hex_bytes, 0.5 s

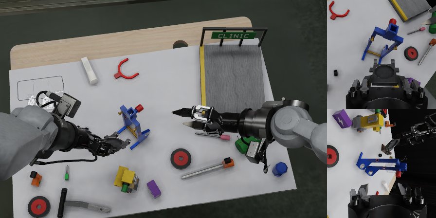R 46 1112 388, -84 48 25, -46 -88 14, 67. L -143 1138 322, 44 89 13, 78 -31 -54, 53. Camera 1270, 0 94 35, 100 0 0

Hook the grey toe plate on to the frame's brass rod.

7FB81280A8128057F53ED7C86C69F0A4A776A86DC2
